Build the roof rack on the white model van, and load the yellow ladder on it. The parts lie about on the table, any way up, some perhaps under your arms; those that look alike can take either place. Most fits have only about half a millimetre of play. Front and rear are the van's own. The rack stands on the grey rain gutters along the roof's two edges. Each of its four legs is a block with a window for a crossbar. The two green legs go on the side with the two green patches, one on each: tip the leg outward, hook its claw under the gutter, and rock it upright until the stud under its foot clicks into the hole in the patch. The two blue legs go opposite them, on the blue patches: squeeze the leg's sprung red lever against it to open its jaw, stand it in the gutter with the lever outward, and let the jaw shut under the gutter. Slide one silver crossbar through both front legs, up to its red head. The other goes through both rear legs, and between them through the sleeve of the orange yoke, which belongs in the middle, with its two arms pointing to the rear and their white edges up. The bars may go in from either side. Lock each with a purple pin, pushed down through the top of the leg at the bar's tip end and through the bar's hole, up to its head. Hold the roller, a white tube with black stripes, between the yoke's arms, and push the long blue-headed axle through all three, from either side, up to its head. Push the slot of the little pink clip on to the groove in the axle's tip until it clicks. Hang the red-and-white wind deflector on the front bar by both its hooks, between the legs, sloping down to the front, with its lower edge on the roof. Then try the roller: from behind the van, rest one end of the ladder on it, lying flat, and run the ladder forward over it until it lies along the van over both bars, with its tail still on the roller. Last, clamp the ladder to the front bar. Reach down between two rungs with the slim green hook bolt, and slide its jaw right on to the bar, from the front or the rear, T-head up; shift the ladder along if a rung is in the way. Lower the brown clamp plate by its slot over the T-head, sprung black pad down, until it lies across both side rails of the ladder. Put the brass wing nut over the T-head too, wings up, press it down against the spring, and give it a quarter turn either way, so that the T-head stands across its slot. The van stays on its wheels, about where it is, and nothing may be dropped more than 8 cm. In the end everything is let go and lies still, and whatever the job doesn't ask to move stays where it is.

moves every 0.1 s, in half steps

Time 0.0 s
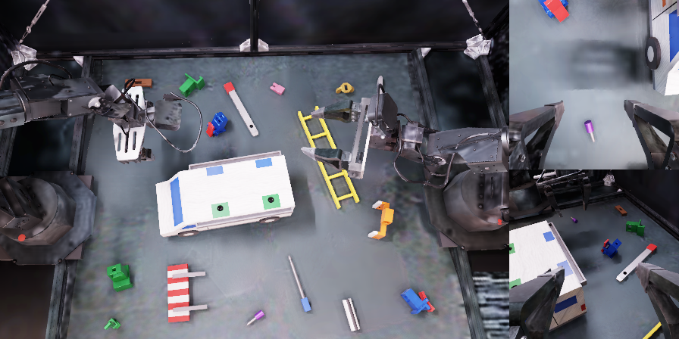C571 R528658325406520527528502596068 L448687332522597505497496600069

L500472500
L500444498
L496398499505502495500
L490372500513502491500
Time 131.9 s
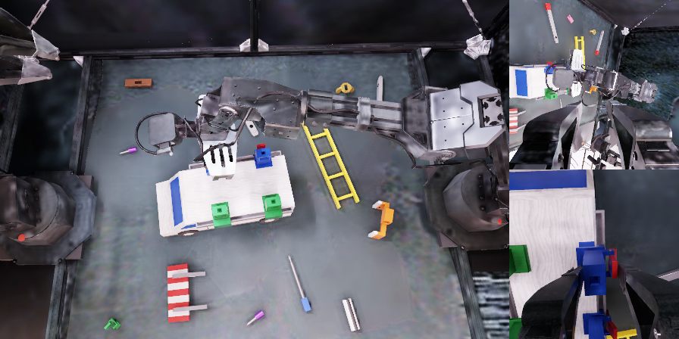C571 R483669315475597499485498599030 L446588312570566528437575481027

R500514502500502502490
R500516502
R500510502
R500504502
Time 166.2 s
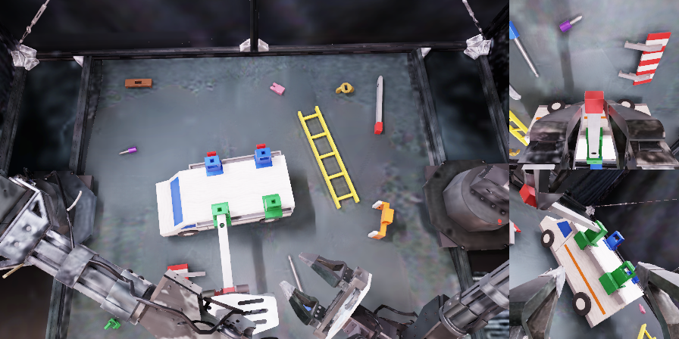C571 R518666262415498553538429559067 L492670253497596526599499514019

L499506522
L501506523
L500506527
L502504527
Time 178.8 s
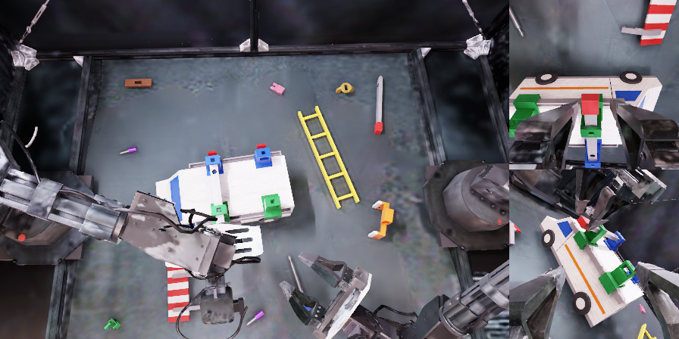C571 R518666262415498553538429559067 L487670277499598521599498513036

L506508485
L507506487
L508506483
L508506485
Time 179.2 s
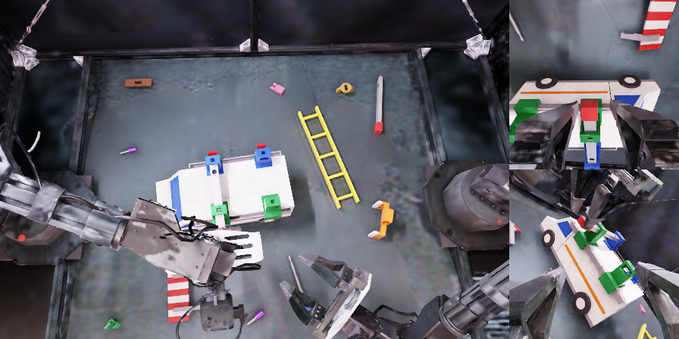C571 R518666262415498553538429559067 L487670274499598521599498513036

L508506485
L508506485
L508506485
L507506489501498502464
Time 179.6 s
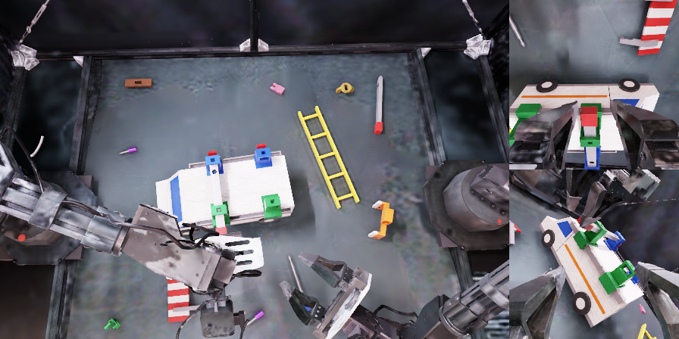C571 R518666262415498553538429559067 L487671273499598521599498513036

L506504493501498502464
L505504497500498500478
L507504498
L507504498
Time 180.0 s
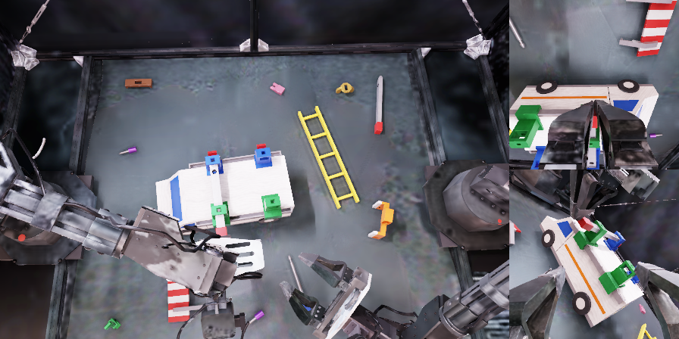C571 R518666262415498553538429559067 L487671272498598521599499514000

L504504499
L504504499
L504502499
L504500501
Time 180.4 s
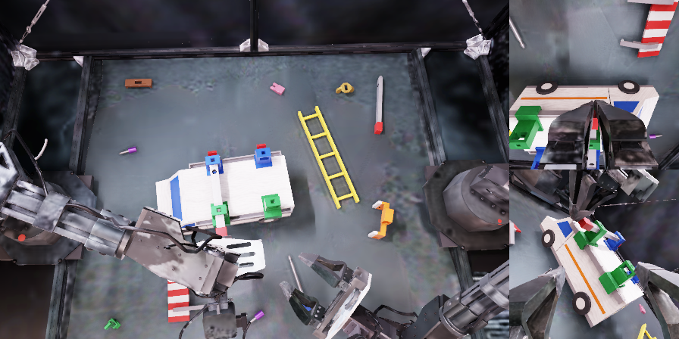C571 R518666262415498553538429559067 L488671272498598521599499514000

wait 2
L500496502
L497492503
L497492505
L496492509
L495492513
L496490516
L495492519
L493492521
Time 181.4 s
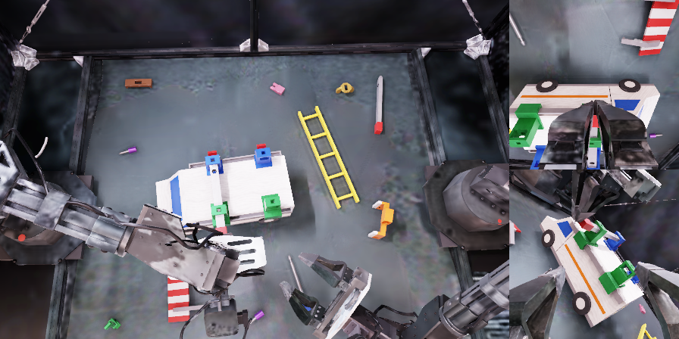C571 R518666262415498553538429559067 L488671273498598521599499515000

L493492521
L493492521
L491494520
L490494522
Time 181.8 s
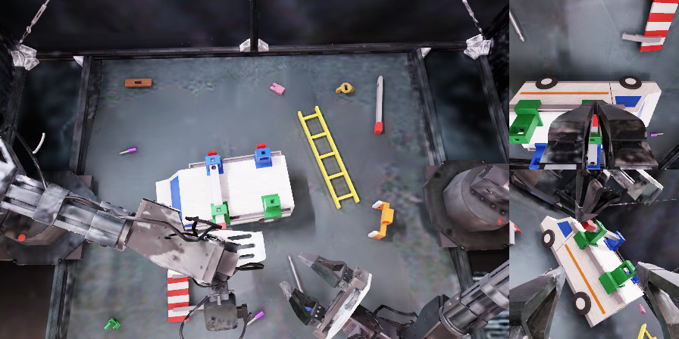C571 R518666262415498553538429559067 L488671275498598521599499515000

L491492520
L491494520
L491494520
L491494520
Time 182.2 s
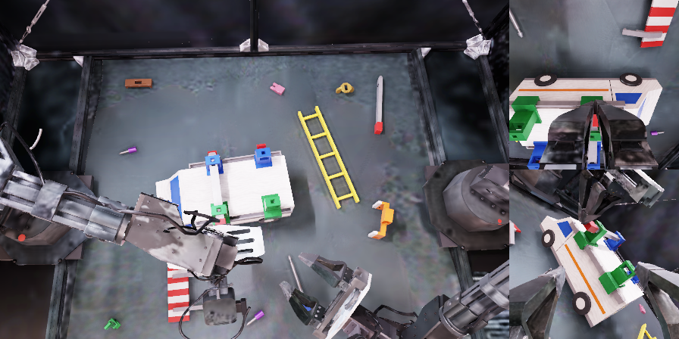C571 R518666262415498553538429559067 L487671277498598521599499515000

L490494522
L491494520
L490494522
L490494522
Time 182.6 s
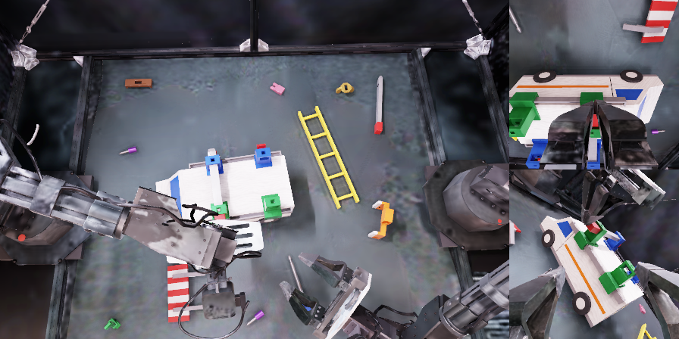C571 R518666262415498553538429559067 L487671279498598521599499514000

L490496522
L492494525
L491496527
L490496524501498502540
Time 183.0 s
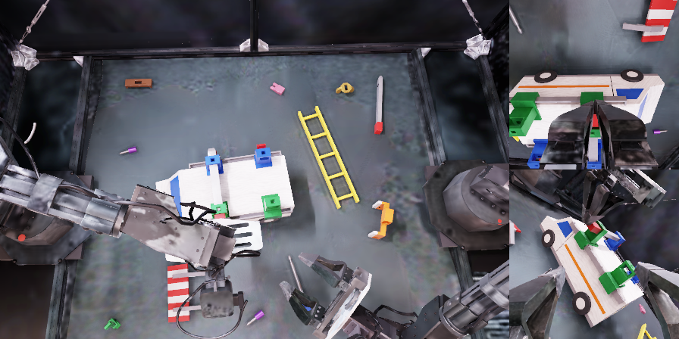C571 R518666262415498553538429559067 L487670279499598520599498513000

L491498518501496502540
L495496513503496503537
L496496509504498501517
L499496498500498500505
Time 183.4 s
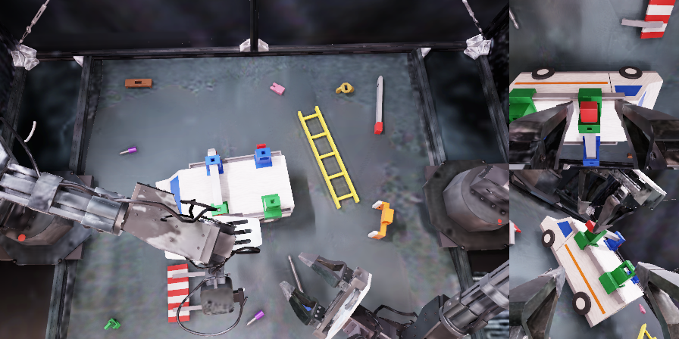C571 R518666262415498553538429559067 L486670280497598521599499515046

L499496494
L500498490
L501502488
L499500485
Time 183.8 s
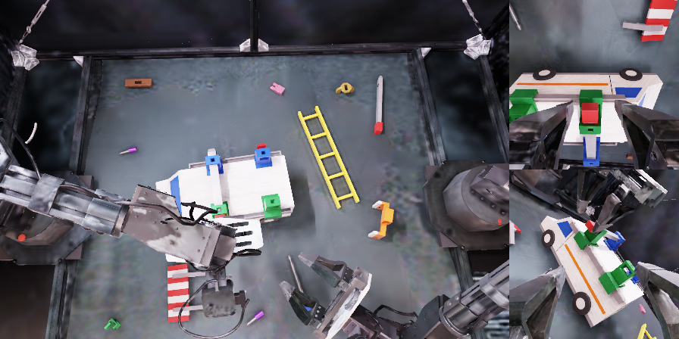C571 R518666262415498553538429559067 L487670279498598521599499515047

L499500485
L499500485
L499500487
L499500494
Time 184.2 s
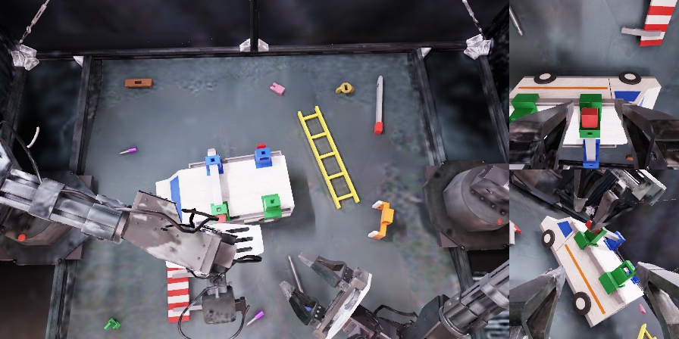C571 R518666262415498553538429559067 L487670277498598521599499515047

hold
hold
hold
L492474500500502498500
L485446501499502496500
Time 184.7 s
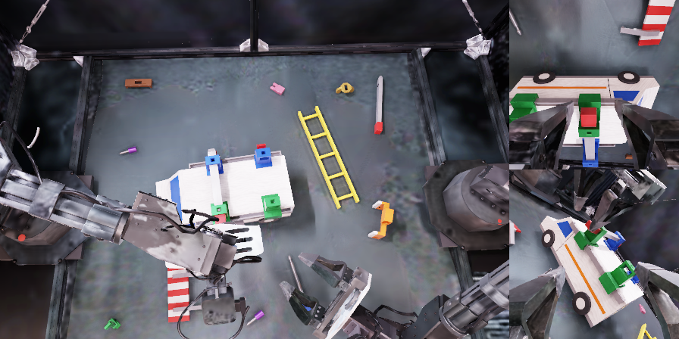C571 R518666262415498553538429559067 L486669277497598521599500515047

L453416507492502484500
L427398511486502472500
L405400516484502465500
L397410516482502465500
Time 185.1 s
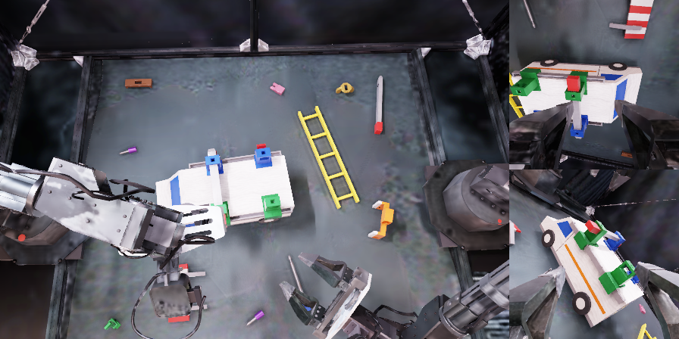C571 R518666262415498553538429559067 L475651279514598513597484516047

L395416515482502465500
L395420515482502465500
L395422515481502467500
L399426516483500467500
